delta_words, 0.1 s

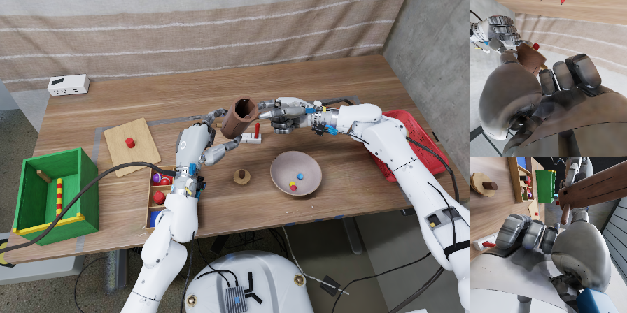R 62 594 514, -87 -5 -49, 43 -59 -69, 41, tips -52 -137 234, -50 -189 235, -20 -142 134, 1 -143 131, 21 -149 124. L -9 586 467, 66 43 62, -47 -41 78, 57, tips -71 133 220, -73 204 221, -32 149 122, -11 150 120, 9 156 113. Camera 850, 0 84 54, 100 0 0

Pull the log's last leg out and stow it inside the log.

R left 5 near 3 tipaway 0 close 4r500500500 L right 0 close 43t500500500i500500500l500500500
